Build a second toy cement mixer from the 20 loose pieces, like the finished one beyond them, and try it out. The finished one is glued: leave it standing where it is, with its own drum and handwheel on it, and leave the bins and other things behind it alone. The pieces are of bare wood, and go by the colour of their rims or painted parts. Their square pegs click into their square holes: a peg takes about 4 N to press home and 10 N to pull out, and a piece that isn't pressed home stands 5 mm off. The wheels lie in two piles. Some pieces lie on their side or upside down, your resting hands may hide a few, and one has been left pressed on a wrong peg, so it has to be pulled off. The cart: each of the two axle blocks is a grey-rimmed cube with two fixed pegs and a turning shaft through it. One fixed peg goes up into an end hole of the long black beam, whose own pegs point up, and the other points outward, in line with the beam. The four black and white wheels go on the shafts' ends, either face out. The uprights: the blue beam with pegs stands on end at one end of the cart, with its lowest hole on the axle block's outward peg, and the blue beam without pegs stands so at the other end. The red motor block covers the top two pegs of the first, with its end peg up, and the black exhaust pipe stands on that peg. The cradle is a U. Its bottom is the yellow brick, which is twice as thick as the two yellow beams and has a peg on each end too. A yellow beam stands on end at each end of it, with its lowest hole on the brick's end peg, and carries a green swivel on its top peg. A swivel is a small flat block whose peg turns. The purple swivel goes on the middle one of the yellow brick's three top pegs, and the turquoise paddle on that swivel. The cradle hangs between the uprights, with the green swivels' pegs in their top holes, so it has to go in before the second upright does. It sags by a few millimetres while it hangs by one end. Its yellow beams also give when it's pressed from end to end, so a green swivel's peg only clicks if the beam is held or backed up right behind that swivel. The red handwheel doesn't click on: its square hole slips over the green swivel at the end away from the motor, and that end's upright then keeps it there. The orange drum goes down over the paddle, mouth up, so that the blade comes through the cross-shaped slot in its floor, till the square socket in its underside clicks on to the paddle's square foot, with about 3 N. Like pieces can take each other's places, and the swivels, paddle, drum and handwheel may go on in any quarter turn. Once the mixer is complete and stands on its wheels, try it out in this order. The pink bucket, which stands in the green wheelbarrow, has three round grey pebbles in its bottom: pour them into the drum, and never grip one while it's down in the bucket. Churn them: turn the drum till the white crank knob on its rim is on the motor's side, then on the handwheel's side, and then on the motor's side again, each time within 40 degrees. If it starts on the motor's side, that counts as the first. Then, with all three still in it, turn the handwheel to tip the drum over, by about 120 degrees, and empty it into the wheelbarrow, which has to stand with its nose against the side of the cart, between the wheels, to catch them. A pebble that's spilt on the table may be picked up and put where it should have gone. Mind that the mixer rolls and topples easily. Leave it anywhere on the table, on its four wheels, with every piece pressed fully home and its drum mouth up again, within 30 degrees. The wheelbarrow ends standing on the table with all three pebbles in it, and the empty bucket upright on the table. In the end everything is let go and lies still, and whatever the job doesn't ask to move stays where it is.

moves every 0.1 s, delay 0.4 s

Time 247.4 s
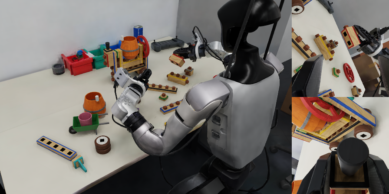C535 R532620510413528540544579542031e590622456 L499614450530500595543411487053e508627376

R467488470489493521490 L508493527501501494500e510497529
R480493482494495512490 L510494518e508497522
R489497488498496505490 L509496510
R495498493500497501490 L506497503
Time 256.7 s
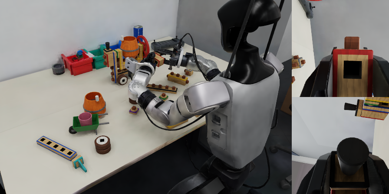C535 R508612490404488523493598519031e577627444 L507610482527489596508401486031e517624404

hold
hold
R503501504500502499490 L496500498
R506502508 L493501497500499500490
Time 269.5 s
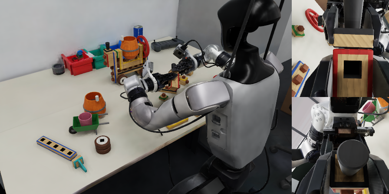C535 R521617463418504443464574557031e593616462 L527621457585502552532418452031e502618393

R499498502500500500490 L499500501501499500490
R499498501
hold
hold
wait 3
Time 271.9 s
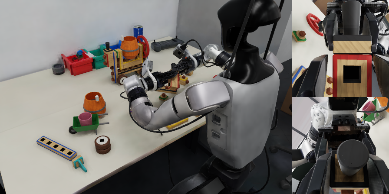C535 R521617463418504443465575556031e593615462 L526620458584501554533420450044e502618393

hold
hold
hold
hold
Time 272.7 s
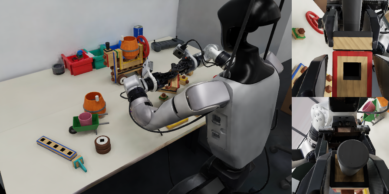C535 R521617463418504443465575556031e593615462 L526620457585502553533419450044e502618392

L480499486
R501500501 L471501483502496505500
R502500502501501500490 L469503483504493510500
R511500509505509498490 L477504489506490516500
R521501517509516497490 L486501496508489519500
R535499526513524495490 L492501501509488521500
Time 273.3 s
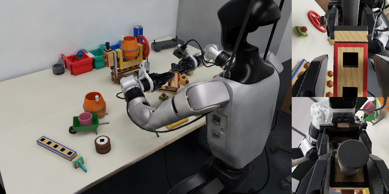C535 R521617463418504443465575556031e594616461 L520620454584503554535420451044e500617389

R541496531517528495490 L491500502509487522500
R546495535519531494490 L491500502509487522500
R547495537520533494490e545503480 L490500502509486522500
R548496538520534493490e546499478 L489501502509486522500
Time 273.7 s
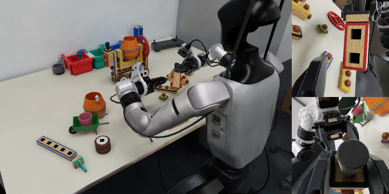C535 R528618469410512458478571567031e600618459 L514622451575516564556432452044e499617382

R548494537521533494490 L489500502509486523500
R545491536521532495490 L489500502509486523500
R549494539521534494490 L489501501508486523500
R550495539521535493490 L489501501508486522500
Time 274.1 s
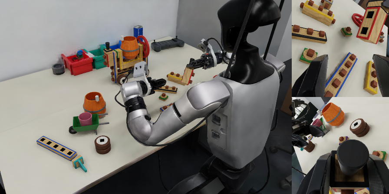C535 R543619480403525494510556582031e612622453 L512623451561526575575451456044e501619377

R552497540521536492490 L490501501509486522500
R553497541521536491490 L490501502509487522500
R554499540520536491490 L491501501508487522500
R540500536515535492490 L490501501508487522500
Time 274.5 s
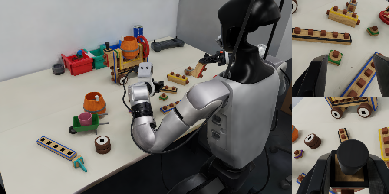C535 R562616493414528542550531581031e623623443 L509624451538533586592480467044e504622371

R525500531511535492490e486511498 L491502501508486522500
R484504509496519496490e469509520 L491502501508486522500
R453507489484504500490 L492502500508487522500
R431512473475491503490 L492502500508487522500
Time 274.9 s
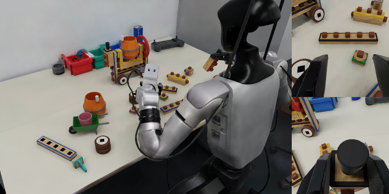C535 R578614504437521575578512562031e623626437 L507625451519532593598504479044e506624367

R428518467473486502490 L493502500509487522500
R428519467473484502490e468491520 L493501500509487522500
R427516467473484503490e475489516 L493502499508487522500
R425514468473486504490 L493504498507487522500
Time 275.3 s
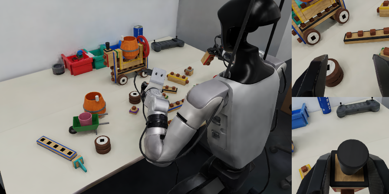C535 R568611507453524585588518543031e609629444 L503626451494525596594533498044e510626364

R424513467472486506490 L493504498507487522500
R426514468473487505490 L494504498507488520500
R428513469474487504490 L495503498506489518500
R429512471476488504490 L495501501505491515500
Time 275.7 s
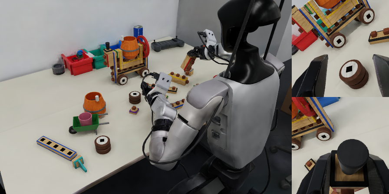C535 R543613498438542566579537549031e593626451 L501627451474512596581556515044e512627363

R430511472477488504490 L495500505504493512500
R440511476480490503490 L495500510502496507500
R450510480483491502490 L494500513501498503500
R471509487490494501490 L496501508
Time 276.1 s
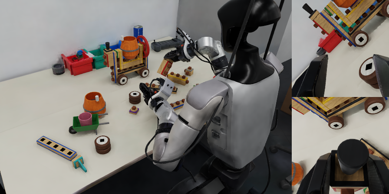C535 R517615488425552540566560546031e578621452 L499628451461498592565571529044e514629365

R486508492496497499490 L499503502
R496505495 L501502499
R497503495 L502501499
R498502495 L502501499
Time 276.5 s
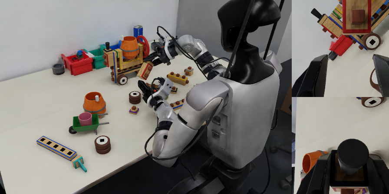C535 R500617482419555523559571539031e570616452 L497627455458493591559574533044e513630368

R498502495 L502501499
R498502496 L502501499
R498502496 L502501499
R498502496 L502501499
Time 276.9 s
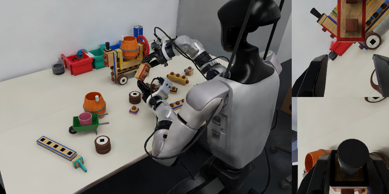C535 R499619482419555521559572537031e569615452 L496628455458493590559574533044e513630369

R498502495 L501501499
R498502495
R498501496
R498501497
R498501497
R498501497
R498501497
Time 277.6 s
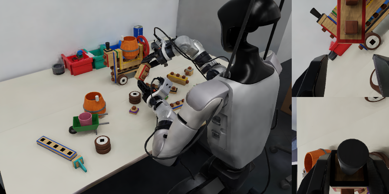C535 R498619481419555521559572537031e569615452 L497628456458493590559574533044e513630369

R498501497
R499500497
R499500497
R499500497
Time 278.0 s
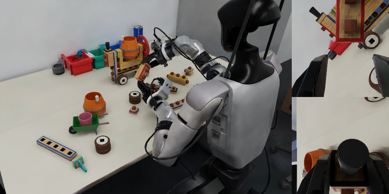C535 R498619481419556521559572537031e569615452 L497628455458494590559574533044e513630370

R498500497
R498500497
R499500497
R499500498
R499500498
R499500498 L498499508
R499500498 L495497517500502500500
R499500498 L492498523
R499500498 L490501523498502498500
L491502518498501498500
L492502515
L493502513
L493501513
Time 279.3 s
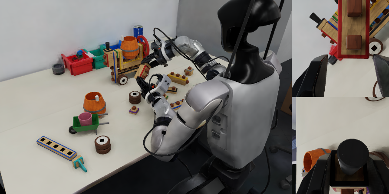C535 R498619481420556521559571538031e569615452 L495626461459492591559574533044e512630374

L495502508
L497502504
L498501502
L499500502
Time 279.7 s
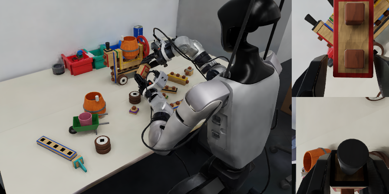C535 R498619481420556520559571538031e569615452 L493626467460493591560574532044e511629379

L499499502
L499499502
L499499501
hold
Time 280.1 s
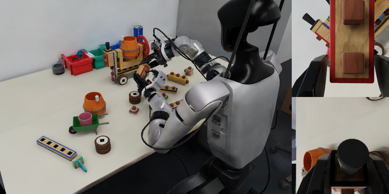C535 R498619481420556520559571538031e569615452 L492627467460494591560574531044e511629380

hold
hold
L499499501
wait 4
L499500500500500500460
L500500500500500500460
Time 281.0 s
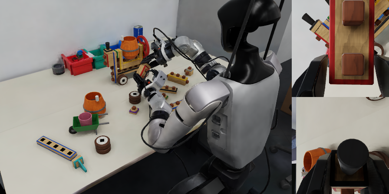C535 R498619481419556520559571538031e569615452 L492626467460494591561573531044e511629380

L500500500500500500469
L500500500500500500470
L500501500500500500470
hold
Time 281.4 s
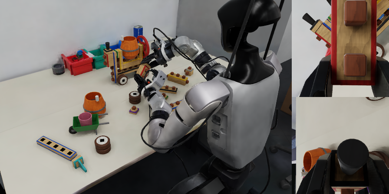C535 R498619481420556521559571538031e569615452 L492626467460494591560573531031e511629381

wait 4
R500500500500500501515
R500500500500500501515
R500500500500500500513
R501503501
R501503501
R501503501
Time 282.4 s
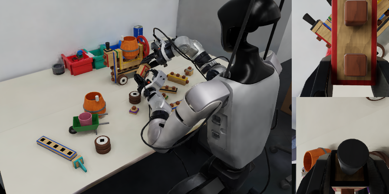C535 R498618481419554520558572539043e569615452 L492626467460494591560573531031e511629381

R501504501
R502504501
R502503501
R501503501
R501503501
R501504501
R501503501
R502503501
R502503501
R501503501
R502504501
R502504501
R501503501
R501503501
R502504501
R502503501
R502503501
R502503501
R501503501
R501503500
R501503501
R501503501
R501503501
R501503501
R501503501
R501503501
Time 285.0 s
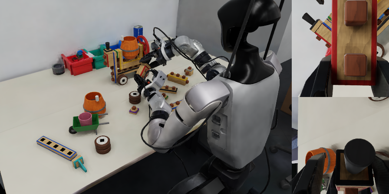C535 R498618481419555520558572539044e569615452 L492626467460494591560573531031e511629381

R511496499
R520490497
R533483501499504501500
R542482508498509501500
R548491525497521501500e506514490
R549500541496531500500e505513490
R554507550498536499500 L506502500496503499490
R560509552501537497500 L511503499491506497490
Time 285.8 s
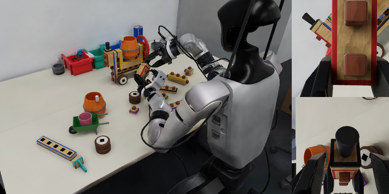C535 R507615481421557523561571535044e570618451 L492626467460494591560573531031e511629381

R565506543508533496500 L521507497484510495490
R569503537513530494500 L527510496479512493490
R572500529520525492500 L534512495475515491490
R573497522524521491500 L537512495473517491490
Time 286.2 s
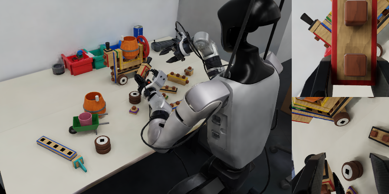C535 R525616494434558548569571509044e574623448 L494627468463498593562574526031e510628380

R568495510530513488500 L538515493472517490490
R563493501533508486500 L538517492471517490490
R551492488535499484500 L537518491470517490490
R541491480535494483500e563509453 L536518490470517490490
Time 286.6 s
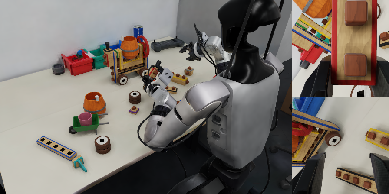C535 R550618504458550576576565499044e585629444 L504629466480526594571571495031e506625382

R529496470533488482500 L536519490469516490490
R520500464532484482500 L536519490469516490490
R508509455529479483500 L535519490469516490490
R501514449527476483500 L534519489469515490490
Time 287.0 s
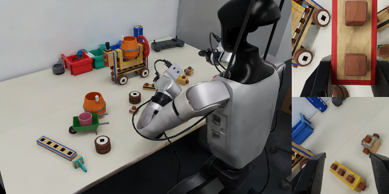C535 R570617501467525591586547518044e603634431 L517632465505556582572555458031e502619390

R492522443524472484500e527463444 L533516490471515491490
R486529440521470483500e520467461 L530515491472514491490
R484534438518470484500 L523514493478511493490
R485536438516471484500 L518512495482508494490
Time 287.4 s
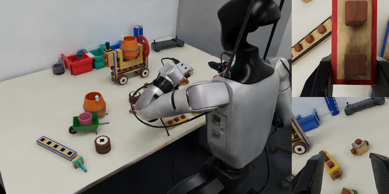C535 R575620489453507588587523544044e619631411 L529635463525577559566532432031e501612400

R488533446513476485500 L509513498490504496490
R491529453510480487500 L503514501495501498490
R496519470505488491500 L499509502
R500512483502494495500 L499503502
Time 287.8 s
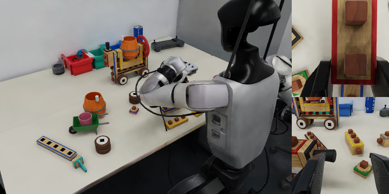C535 R569631468425499566566492575044e626621397 L540640461541587527553501415031e504606409

R503506492500498497500 L497499503
R504506494499499497500 L498498503
R503505495498499497500 L498498503
R503505495498499497500 L497498503
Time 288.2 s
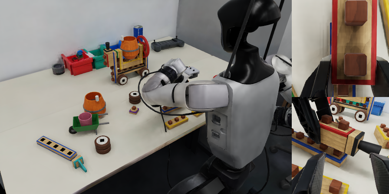C535 R566636458415500553551479583044e627619395 L541644461543588521551496414031e506606410

R503505495498499498500 L497498503
R503504495 L497498503
R503504495 L497498503
R504504496 L497498503
